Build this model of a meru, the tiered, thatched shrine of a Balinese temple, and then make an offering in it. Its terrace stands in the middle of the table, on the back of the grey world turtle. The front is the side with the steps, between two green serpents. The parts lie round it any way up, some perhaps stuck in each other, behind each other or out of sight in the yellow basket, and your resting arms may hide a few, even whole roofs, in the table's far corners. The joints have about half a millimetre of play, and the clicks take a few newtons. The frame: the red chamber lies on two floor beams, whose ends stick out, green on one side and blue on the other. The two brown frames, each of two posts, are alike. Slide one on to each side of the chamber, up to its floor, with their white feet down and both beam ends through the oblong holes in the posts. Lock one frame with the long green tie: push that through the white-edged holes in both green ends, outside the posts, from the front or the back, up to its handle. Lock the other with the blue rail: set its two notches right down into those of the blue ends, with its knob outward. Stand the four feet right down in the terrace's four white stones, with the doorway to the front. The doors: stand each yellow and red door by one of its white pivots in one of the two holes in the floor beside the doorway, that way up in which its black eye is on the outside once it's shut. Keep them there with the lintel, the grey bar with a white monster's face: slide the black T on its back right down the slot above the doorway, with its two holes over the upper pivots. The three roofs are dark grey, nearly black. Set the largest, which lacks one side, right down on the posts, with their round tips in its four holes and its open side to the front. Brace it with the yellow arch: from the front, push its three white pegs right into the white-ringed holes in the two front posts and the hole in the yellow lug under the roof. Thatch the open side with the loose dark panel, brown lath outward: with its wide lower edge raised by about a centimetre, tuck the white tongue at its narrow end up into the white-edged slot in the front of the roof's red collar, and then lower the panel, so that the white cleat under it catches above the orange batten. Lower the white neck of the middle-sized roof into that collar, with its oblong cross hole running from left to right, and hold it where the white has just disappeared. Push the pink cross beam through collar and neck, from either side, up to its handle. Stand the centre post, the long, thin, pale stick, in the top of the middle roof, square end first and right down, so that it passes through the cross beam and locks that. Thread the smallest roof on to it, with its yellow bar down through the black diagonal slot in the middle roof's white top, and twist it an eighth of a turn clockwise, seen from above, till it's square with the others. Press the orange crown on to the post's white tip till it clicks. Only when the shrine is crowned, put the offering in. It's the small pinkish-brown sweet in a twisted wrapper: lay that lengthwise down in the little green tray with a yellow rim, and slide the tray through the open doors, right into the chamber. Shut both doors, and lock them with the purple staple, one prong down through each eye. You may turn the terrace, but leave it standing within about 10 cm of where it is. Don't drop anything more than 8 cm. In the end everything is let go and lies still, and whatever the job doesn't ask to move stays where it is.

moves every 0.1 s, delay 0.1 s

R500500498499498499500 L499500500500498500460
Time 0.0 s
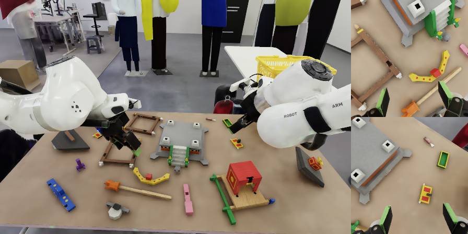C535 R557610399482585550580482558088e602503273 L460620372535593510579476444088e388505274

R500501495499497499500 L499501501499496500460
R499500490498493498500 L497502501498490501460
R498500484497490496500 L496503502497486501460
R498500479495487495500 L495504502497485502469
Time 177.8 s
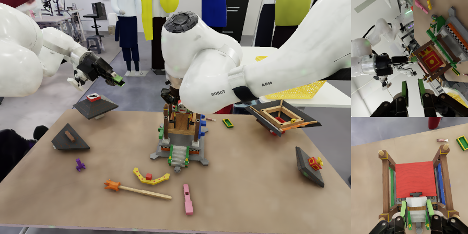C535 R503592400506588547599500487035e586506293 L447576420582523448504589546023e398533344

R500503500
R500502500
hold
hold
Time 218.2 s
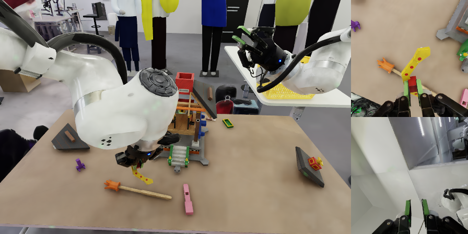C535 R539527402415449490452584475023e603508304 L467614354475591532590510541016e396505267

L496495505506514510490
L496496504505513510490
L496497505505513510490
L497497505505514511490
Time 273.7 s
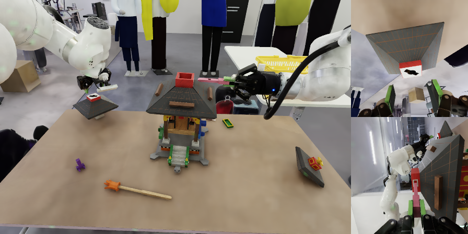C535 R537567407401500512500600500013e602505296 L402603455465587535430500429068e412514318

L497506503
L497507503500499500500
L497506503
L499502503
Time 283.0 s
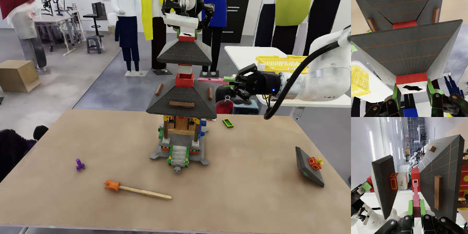C535 R537567407401500512500600500013e602505296 L505532411506586550401500513049e416508298

hold
L500501501
L500503501
L500506501500501499490
L501508500
L500507500
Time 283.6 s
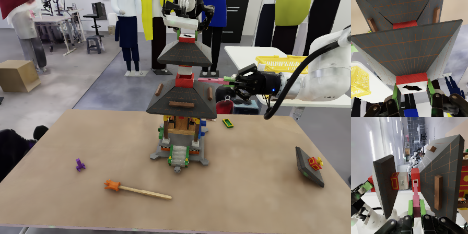C535 R537567407401500512500600500013e602505296 L505534412507586550401501514049e416508298

L499505500
L500504500
L500504500
L499504500
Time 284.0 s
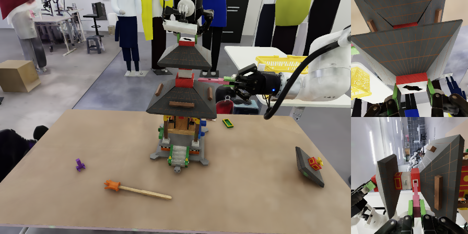C535 R537567407401500512500600500013e602505296 L505536412508587550401501514049e415508298

L499503500
L499503500
L499502500
L499502500
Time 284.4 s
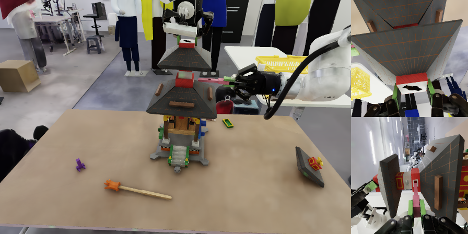C535 R537567407401500512500600500013e602505296 L505537412508587549401501514049e415508298

hold
hold
hold
hold
hold
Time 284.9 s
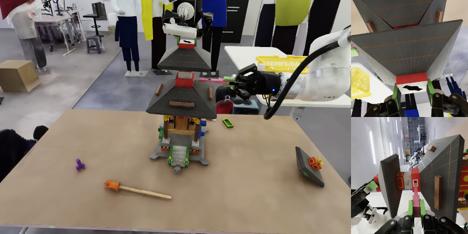C535 R537567407401500512500600500013e602505296 L505538412508586550401501514049e414508298

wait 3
L500501500
L500503500
L500506500
L500507500
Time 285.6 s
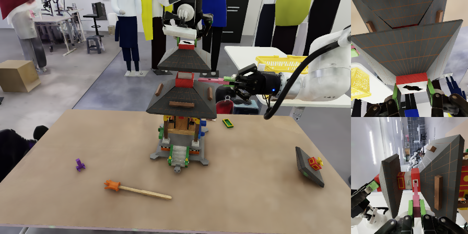C535 R537567407401500512500600500013e602505296 L505539412508586550401501514049e414507298

L500507500
L500507500
L500505500
L500505499
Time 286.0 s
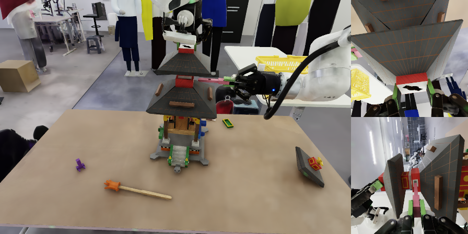C535 R537567407401500512500600500013e602505296 L505542412508586550401501514049e414507297

L500504499
L500504499
L500502500
hold
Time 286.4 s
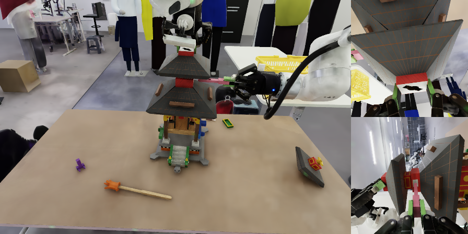C535 R537567407401500512500600500013e602505296 L505543412508586550401501514049e413507297

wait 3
R498500500
R497500500
R494500500
R492500500500501501490
R492500500
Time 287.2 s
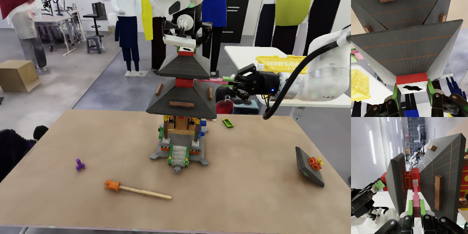C535 R535567406401499512499600500013e602505296 L505543412508586550401501514049e413507297

R493501500
R496500501
R496500501
R496500501
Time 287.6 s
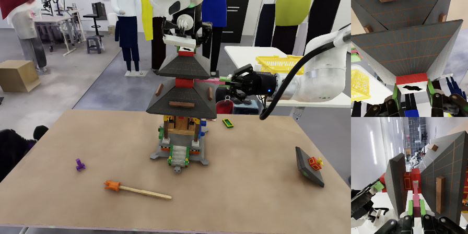C535 R533567406401499512499600500013e602505296 L505543412508586550401501514049e413507297

R495500501
R495500501
R495500501
R496500501
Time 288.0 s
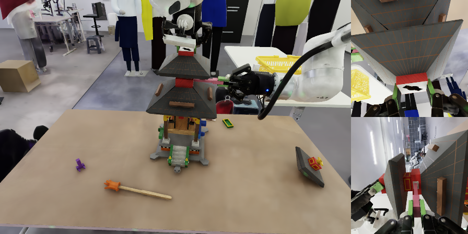C535 R532567406401499512499600500013e601505296 L505543412508586550401501514049e413507297

R495500501
R494500501
R494500501
R494500502
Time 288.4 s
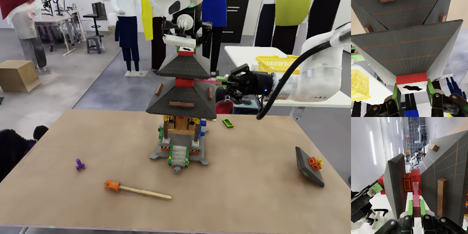C535 R530567407401499512499600500013e601505296 L505543412508586550401501514049e413507297

R495500502
R495500502
R496500501
R498500501
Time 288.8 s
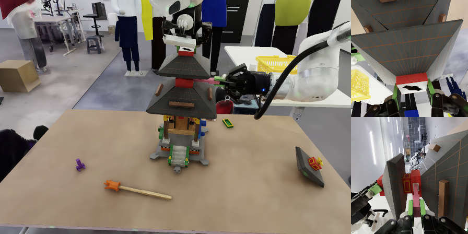C535 R529567407401499512499600500013e601505296 L505543412508586550401501514049e413507297

hold
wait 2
R496500501
R494500502
R489500502
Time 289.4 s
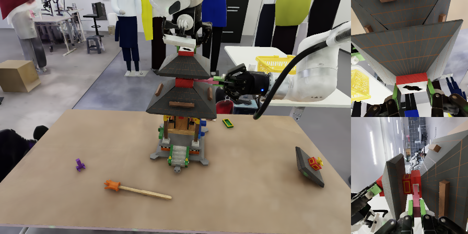C535 R527567407401499512499600500013e601505296 L505543412508586550401501514049e413507297

R486500502
R485500502
R488500502
R491500502501499500490
